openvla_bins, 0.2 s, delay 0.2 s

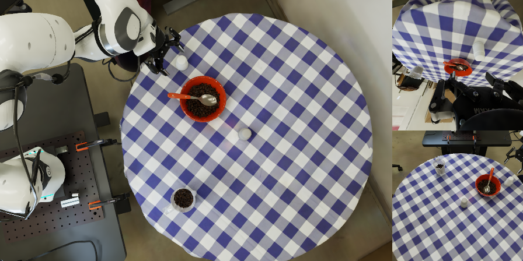R -68 -220 1214, 47 42 77, 51 -85 15, 87. Camera 1332, 0 -6 -100

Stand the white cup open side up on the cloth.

123 122 135 130 131 126 255
